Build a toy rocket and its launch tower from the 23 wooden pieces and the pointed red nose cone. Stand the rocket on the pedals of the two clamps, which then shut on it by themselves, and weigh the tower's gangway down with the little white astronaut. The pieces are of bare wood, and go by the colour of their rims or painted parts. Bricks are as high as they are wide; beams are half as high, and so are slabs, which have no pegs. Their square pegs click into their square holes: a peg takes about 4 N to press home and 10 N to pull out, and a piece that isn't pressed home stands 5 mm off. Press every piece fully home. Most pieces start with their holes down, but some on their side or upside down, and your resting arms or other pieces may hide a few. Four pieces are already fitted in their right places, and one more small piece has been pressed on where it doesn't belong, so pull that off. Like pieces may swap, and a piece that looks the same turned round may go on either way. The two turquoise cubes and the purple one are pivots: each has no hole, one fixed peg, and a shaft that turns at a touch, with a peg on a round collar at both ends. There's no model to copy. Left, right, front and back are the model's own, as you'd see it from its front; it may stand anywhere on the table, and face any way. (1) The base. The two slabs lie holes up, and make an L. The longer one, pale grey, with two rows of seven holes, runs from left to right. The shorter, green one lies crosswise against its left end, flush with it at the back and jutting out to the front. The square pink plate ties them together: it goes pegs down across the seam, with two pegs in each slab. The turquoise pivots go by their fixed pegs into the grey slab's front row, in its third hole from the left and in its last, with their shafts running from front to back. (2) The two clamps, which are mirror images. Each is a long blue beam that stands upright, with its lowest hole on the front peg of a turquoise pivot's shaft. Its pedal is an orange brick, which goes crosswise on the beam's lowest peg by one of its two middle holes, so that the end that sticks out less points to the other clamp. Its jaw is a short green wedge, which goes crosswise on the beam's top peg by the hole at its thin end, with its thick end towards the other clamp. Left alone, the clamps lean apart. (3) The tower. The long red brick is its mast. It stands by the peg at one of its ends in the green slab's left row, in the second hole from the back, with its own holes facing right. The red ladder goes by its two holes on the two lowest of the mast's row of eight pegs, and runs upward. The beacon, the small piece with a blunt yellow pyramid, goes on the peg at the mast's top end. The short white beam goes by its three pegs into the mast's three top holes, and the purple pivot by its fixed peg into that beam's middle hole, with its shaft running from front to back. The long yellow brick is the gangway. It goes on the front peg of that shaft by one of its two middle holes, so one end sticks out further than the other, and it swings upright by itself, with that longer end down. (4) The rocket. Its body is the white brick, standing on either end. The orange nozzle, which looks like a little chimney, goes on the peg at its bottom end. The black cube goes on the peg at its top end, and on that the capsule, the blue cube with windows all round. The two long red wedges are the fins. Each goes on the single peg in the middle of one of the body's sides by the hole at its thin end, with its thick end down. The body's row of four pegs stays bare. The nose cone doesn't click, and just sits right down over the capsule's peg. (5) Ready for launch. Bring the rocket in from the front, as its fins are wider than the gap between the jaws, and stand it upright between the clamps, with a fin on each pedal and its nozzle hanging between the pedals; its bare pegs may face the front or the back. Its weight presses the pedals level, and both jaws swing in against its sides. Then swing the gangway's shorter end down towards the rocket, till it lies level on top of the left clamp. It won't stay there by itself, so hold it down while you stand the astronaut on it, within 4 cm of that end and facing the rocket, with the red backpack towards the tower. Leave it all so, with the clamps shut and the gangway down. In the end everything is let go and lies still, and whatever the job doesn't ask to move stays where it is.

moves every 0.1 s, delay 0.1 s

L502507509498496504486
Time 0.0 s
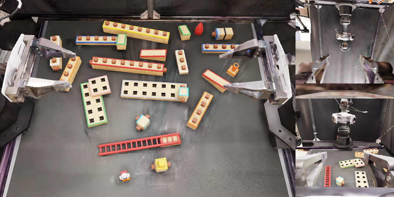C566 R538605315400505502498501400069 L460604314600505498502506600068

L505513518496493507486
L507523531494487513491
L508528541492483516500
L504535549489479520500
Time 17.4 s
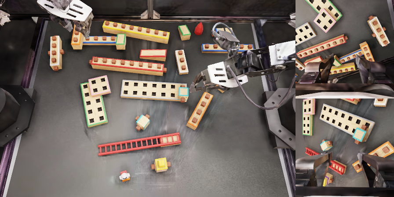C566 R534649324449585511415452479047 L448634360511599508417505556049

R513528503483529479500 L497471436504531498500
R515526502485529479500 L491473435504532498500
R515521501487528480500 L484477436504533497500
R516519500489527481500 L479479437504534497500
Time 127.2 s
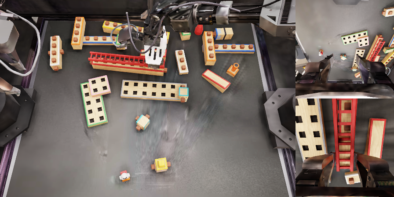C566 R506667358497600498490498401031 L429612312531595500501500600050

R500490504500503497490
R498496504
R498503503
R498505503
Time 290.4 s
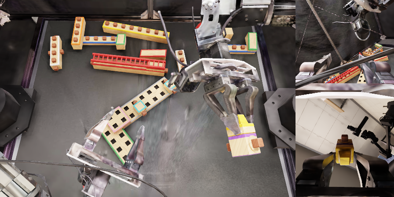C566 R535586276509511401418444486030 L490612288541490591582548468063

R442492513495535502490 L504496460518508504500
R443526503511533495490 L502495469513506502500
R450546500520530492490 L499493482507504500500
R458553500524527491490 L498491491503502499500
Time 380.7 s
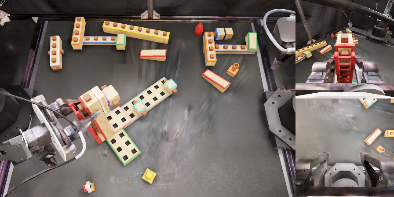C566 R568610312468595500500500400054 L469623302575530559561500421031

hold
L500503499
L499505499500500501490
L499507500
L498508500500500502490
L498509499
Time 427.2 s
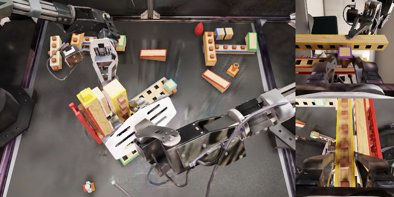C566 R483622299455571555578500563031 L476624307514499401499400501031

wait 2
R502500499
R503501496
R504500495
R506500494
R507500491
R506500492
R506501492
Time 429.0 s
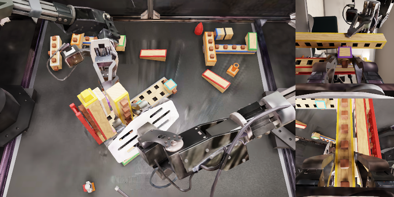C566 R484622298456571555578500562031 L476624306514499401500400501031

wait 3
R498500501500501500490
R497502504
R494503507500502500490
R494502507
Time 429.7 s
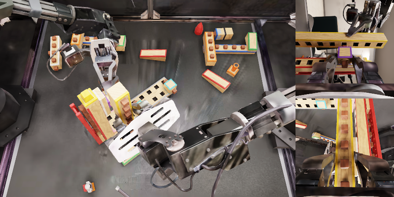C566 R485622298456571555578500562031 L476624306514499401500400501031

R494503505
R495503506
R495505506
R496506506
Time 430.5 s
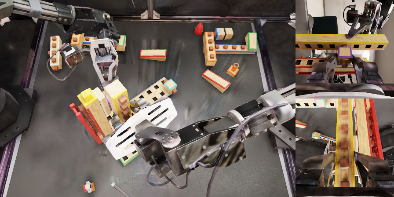C566 R483622299457571556579500561031 L476624306514499401500400501031

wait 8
R500500501
R500501502
hold
hold
hold
hold
hold
hold
hold
R502501499
R502502499
R502500499
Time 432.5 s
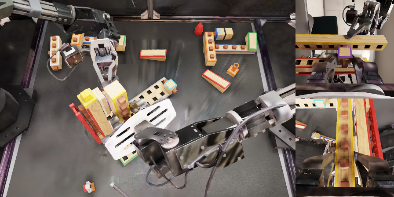C566 R483623299457571556579500561031 L476624306514499401499400501031

R503500499
R502501499
R502500499
R502500499
R502499498
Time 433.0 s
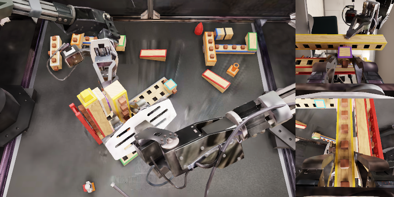C566 R483623299457571556579500561031 L476624306514499401499400501031

R501499498
R502499498
R501499499
R501498499
R501498498
R501498498
R500498498
R500498498
R500498498
R500498498
hold
R500498499
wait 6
R499499499
R498498500
R498498499
R498498500
R499498499
R499498500
R499499499
hold
hold
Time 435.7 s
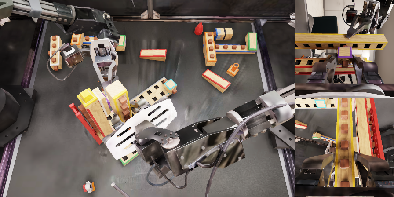C566 R484623299457571556580500561031 L476624306514499401499400501031

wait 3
R499501501
R498501502
R498502502
R499503501
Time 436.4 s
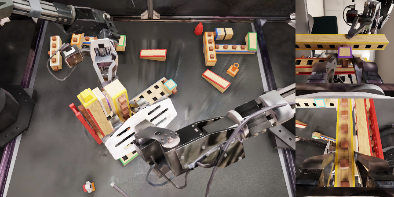C566 R483622299457571556579501561031 L476624306514499401499400501031

R499503502
R499503503
R498503503
R498503503
R498504503
R498504503
R498504504
R497504504
R497504505
R497503505
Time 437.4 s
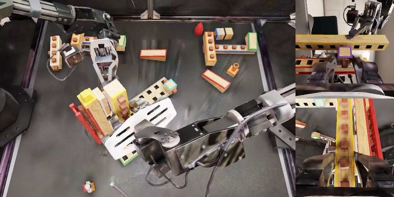C566 R483622299456571555579501561031 L476624306514499401499400501031

R497504506
R498504507
R497504507
R498503507
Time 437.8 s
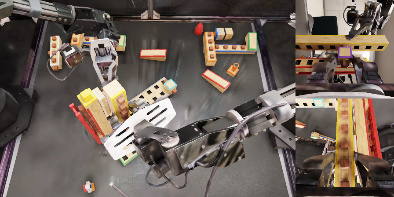C566 R483622299456571555579501562031 L476624306514499401499400501031

R500500500500500500490
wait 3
R502500498
R504500495
R503500495
R505500494
R507501492
R507500492
R507500493
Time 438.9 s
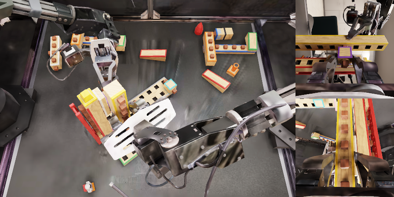C566 R483622299456571555579501561031 L476624306514499401499400501031

R508500492
R506499493
R504499494
R504498493
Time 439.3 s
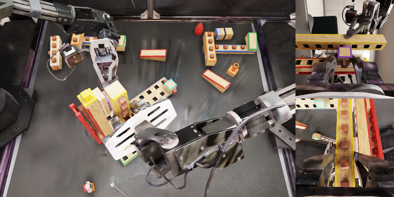C566 R483623299457571556579500561031 L476624306514499401499400501031

R504497493
R504497494
R504497494
R504497494
R504497493
R503496494
R502497497
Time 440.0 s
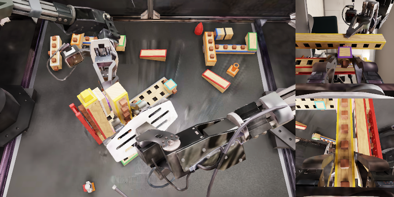C566 R484623298457571555579500561031 L476624306514499401499400501031

R501498500
hold
hold
hold
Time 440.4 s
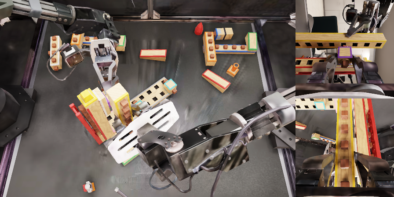C566 R484622297456571555579501562031 L476624306514499401499400501031

R501500502
R501500503
R500500504
R498500504
R497499504
R497499505
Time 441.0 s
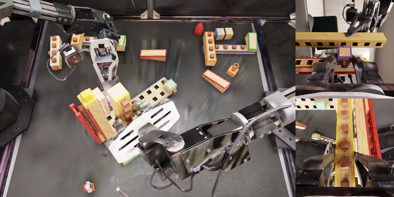C566 R485622298456571555578501562031 L476624306514499401499400501031

R497500505
R497500505
R497500505
R497500505
R497500506
R497500505
R498501504
R498499502
hold
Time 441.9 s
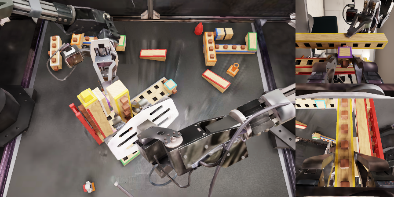C566 R484622299456571555579501562031 L476624306514499401499400501031

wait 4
R500503499
hold
R500502500
R500502500
R500502500
R500502500
hold
hold
hold
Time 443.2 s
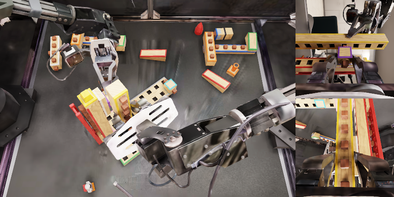C566 R484622299456571555579501562031 L476624306514499401499400501031

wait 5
R500501500
R499499500
R499499501
R499501502
R499500503
R498500503
R499500503
R498500504
R498499502
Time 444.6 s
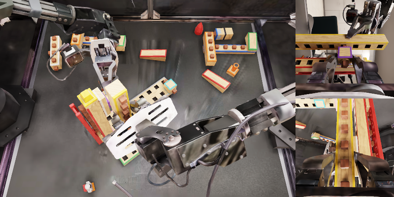C566 R483622299456571555579501562031 L476624306514499401499400501031

R499500502
R499500503
R499501502
R500500503
R500499503
R499499503
R499500503
R499500503
R500500503
R500500502
R500500503
R500501503
R500499502
R500499502
R500500502
R500499502
R500500502
R500500502
R500500502
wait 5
R502500499
R504500496
R509500495
R513500494
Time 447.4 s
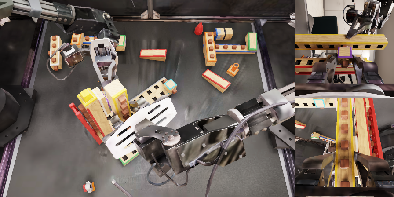C566 R483623300456571555579501562031 L476624307514499401499400501031

R517498496
R518495498
R517495497
R514495495498498501490
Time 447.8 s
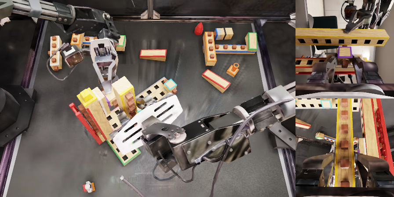C566 R487624303458570557580499560031 L476624306514499401499400501031

R513495494498498501490
R512496491498497501490
R512496491498497501490
R510496490498497501490
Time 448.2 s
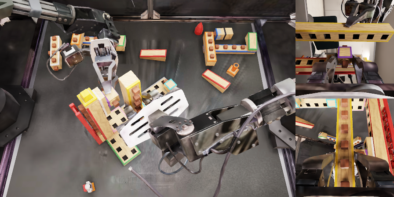C566 R490623305458570557580499560031 L476624306514499401499400501031

R510497489498497501490
R509497489498497501490
R508497488498497500490
R506496486498497501490
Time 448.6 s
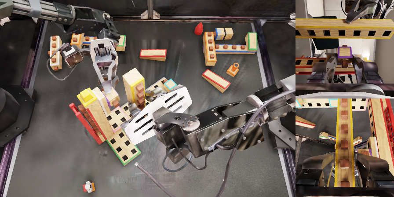C566 R492623307457570557580500560031 L476624306514499401499400501031

R505497485498497500490
R505498486
R505498485498497500490
R504497485
R504497487
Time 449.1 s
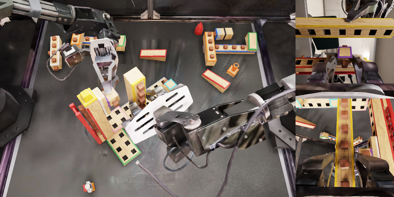C566 R492623307457571556580500560031 L476624306514499401499400501031

R503499488
R502500492
R501500497
hold
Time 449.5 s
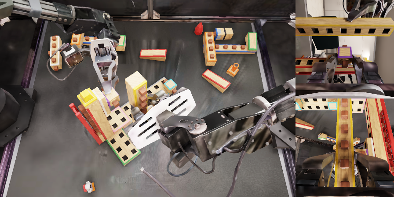C566 R493622304456571555579501562031 L476624306514499401499400501031

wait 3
R496501497
R492501494
R486501489
R483505486
R485506488
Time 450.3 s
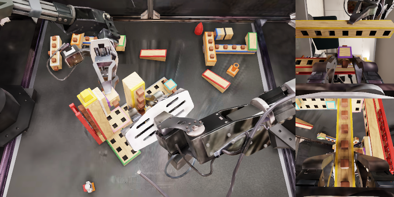C566 R491621302456571555579501562031 L476624306514499401499400501031

R486506490
R487505493
R487505493
R490505493
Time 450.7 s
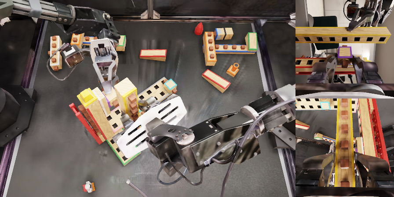C566 R488622299456571555579501562031 L476624306514499401499400501031

R492505495
R492505496
R492504499
R492505500
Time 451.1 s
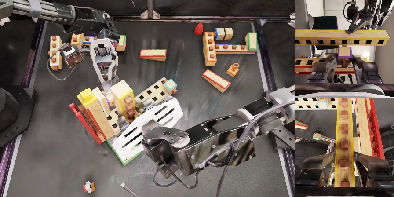C566 R486622298456571555579501562031 L476624306514499401499400501031

R493504501
R493505502
R493505502
R493505503
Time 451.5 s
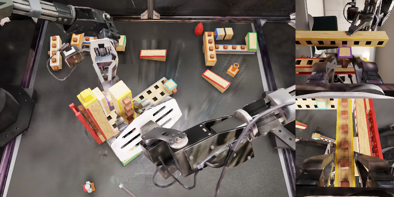C566 R485622298456571554578501563031 L476624306514499401499400501031

R494504504
R494505504
R494505504
R495505503
R495504504
R496503503
R497502503
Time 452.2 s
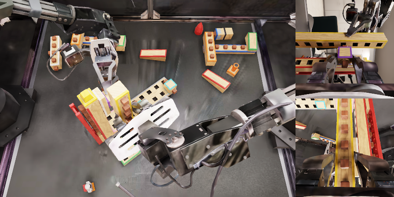C566 R484623299456571555578501562031 L476624306514499401499400501031

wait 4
R500499500
R500500500
R499499501
R499498501
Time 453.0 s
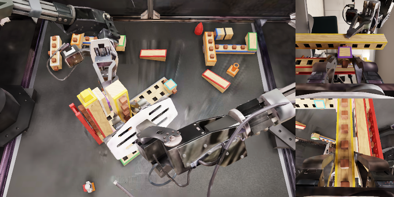C566 R484623299456571555578501562031 L476624306514499401499400501031

R499499502
hold
R499500502
R499501503
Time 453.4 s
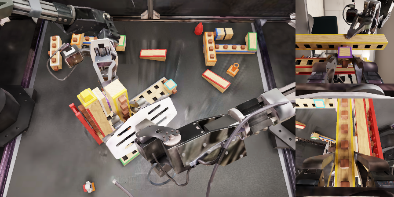C566 R483622299456571554578501562031 L476624306514499401499400501031

R499500503
R498500503
R499500503
R499500504
R500500504
R499500503
R500500503
R499500503
R500500503
R500500503
R500500503
R499500503
R500500503
R500500503
R500501503
R500500502
R498500503
R498500505
R497500505
R497500504
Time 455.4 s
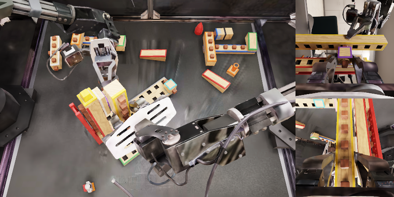C566 R483623299456571554578501563031 L476624307514499401499400501031

R497501504
R497499504
R497499505
R497499505
R497498506 L501500499
R497499506 L501500498
R497500506
R497498507 L501500499
R498499506 L501500498
R497499507 L501500498
R497499507 L501500498
R497499507 L501500498
R497499507 L501500498
R497499507 L501500498
R497498507 L502500498
R497498508 L501500498
R498498508 L501500498
R498498509 L501500498
R498498509 L501500498
R498499508 L501500498
R498500509 L501500498
R498499509 L501500498
R498500508 L501500498
R498501509 L502500498
R498500507 L502500498
R498500507 L502500498
R497499508 L502500498
R497499508 L502500497
R497498508 L502500498
R497498507 L501501498
R497498507 L502500497
R497498507 L502500498
R497497508 L502500498
R498497508 L501500497
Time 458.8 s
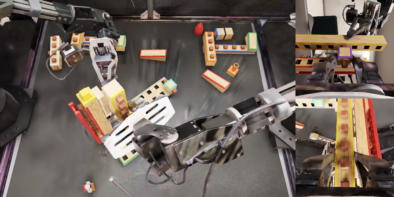C566 R482623299456572554578501563031 L475624307513499401499400501031

R498497508 L502500498
R499497508 L502500497
R499497509 L502500498
R499497510 L502500498
R499497510 L502500497
R500497509 L502500498
R500498510 L502500498
R500497511 L502500498
R500497511 L502500498
R501498510 L502501497
R501498510 L502500497
R501498509 L502500497
R501498510 L502500497
R501499510 L502500498
R501499510 L502500497
R501500508 L502500497
R500500509 L502501497
R500500508 L502500497
R499499508 L502500497
R499499509 L502500497
R499499508 L502500497
R498498508 L502500497
R498498508 L502500497
R498498508 L502500497
R497497509 L502500497
R497497509 L502500497
R497496509 L502500497
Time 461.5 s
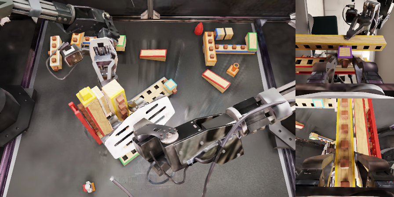C566 R482623299456572553577501563031 L475624307514499401499400501031

R497496509 L502500497
R498495509 L502500498
R498495510 L502500498
R498495510 L502500497
R498494510 L502500497
R498495511 L501501497
R499494511 L502500497
R499494512 L502500497
R499495511 L502501497
R500496512 L502500497
R500495512 L502500497
R500494512 L502500497
R500496512 L502500497
R500496513 L502500497
R500496513 L502500497
R500497512 L502500497
R501497513 L502500497
R500497512 L502500497
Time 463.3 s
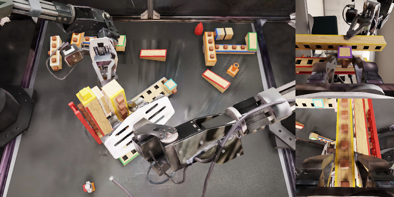C566 R482623299456572553577500564031 L475624307514499401499400501031

R501497511 L502500497
R501498512501503501490 L502500497
R500498510 L502500497
R500497511 L502500497
R499497511 L502500497
R499497511 L502500497
R499497510 L501500497
R498496510 L502500497
R498497510 L502500497
R497496511 L502501497
R497496510 L502500497
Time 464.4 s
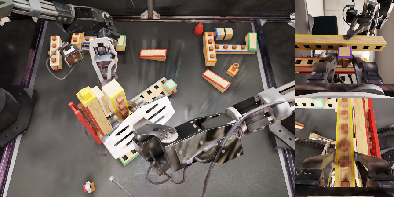C566 R482623299456572553577501563031 L475624307514499401499400501031

R498495510 L502500497
R498495510 L502500497
R498494510 L502500497
R498494510 L502500497
R498494509 L502500497
R498494510 L502500497
R499494511 L502500497
R499493511 L502500497
R499493512 L502500497
R499493512 L502500497
R499493512 L502500497
R499493512 L502500497
R500493512 L502500497
R500494514 L502500497
R500494514 L502500497
R500494513 L502500497
R500494514 L502500497
R500495513 L502500497
R500495514 L502501497
R500495513 L502500497
R500496512 L502500497
R500496512 L501500497
R500496511 L502500497
R500497511 L502500497
R500496511 L502500497
R500496510 L502501497
R500496510 L502500497
R500496510 L502500497
R499496509 L502500497
R499495509 L502500497
R499495509 L502500497
R499494508 L502500497
R499494508 L502500497
R499494509 L502500498
R498494509 L502500497
R498493509 L502500497
R499493510 L502500497
R499493511 L502500497
R499492511 L502500497
R499492512 L502500497
R499493512 L502501497
R499492512 L502500497
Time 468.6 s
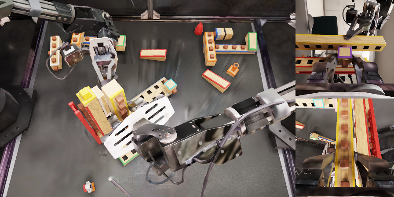C566 R482623300456572554578500563031 L475624307514499401499400501031

R499492513 L502500497
R500492513 L502500497
R500492513 L502500497
R500494513 L502500497
R500493513 L502500497
R500493514 L502500497
R501494513 L502500497
R500495513 L502500497
R500495513 L502500497
R500495512 L502500497
R500495512 L502500497
R500496512 L502500497
R500496511 L502500497
R499496512 L502500497
R500496511 L502501497
R499496511 L502500497
R499496511 L502500497
R499496510 L502500496
R499495510 L502500497
R499495509 L502500497
R498494509 L502501497
R498494510 L502500497
R498494510 L502500497
R498492509 L502500497
R498493510 L502500497
R498493511 L502501497
R498492510 L502500497
R500500500500500500490 L502500497
R500500500 L502500497
L502500497
L501500497
L502500497
L501500497
L502500497
L501500497
L502500497
L502500497
L502500497
L502500497
L502500497
R501500500 L502500497
R502499498 L502500497
R503499497 L502500497
R506500494 L502500497
R506498496 L502500497
R508498495 L501500497
R507497496 L501500497
R506496496 L501500497
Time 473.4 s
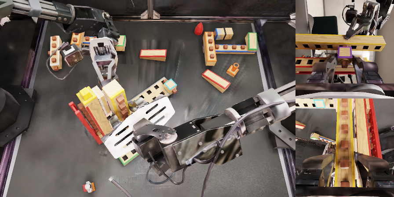C566 R483624300457572554578499563031 L475624307514499401499400501031

R504494496 L501500497
R504494497 L501500497
R504494496 L501500497
R504494496 L501500497
R504494496 L501500497
R504494497 L501500497
R504494497 L502500497
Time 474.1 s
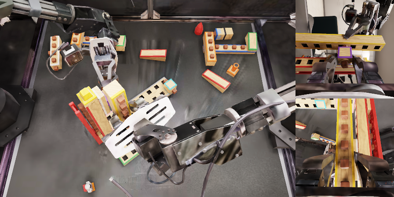C566 R483624300457572555578499563031 L475624307514499401499400501031

R504495497 L501500497
R503494496 L501500497
R502497496 L501500498
R501498496 L501500498
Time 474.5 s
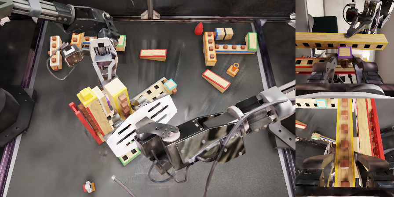C566 R484623300457572554578500563031 L476624307514499401499400501031

R501500496 L500500498
R500500495 L501500498
R501500495 L501500498
R500500496 L501500498
R500501497 L501500498
R500500498
R500500498
R500500498
R500501498
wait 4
R499500499
R499501501
R498501501
R498501501
R497501503
R497500502
R497500503
R497501502
R497500503
R497500502
R496501503
R496500503
R497501503
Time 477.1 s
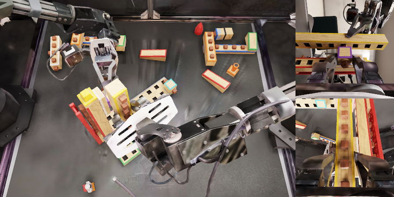C566 R484622300456572554578500563031 L476624307514499401499400501031

R498502504
R498502503
R499503502
R499504503
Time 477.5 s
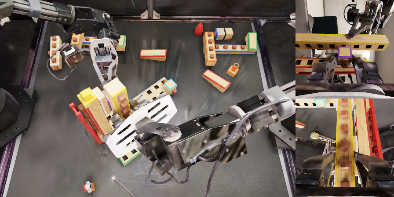C566 R483622300456572554577500563031 L476624307514499401499400501031

R499503502
R499502503
R499501503
R499500503
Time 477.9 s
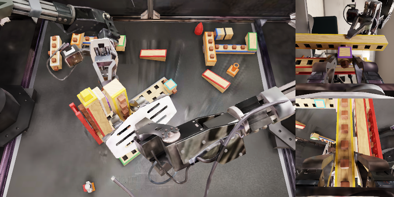C566 R483622299456572554577500563031 L476624307514499401499400501031

R500500503
R500500502
R500500503
hold
R500501503
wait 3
R502500499
R504501496
R508500497
R511500496
R515498499
R516494501
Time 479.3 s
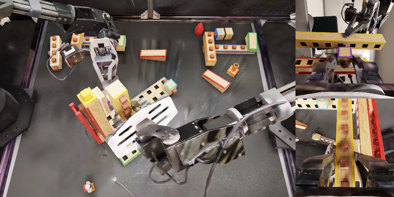C566 R485624301458572555578498562031 L476624307514499401499400501031

R515491500
R511491497
R510493496
R511494497
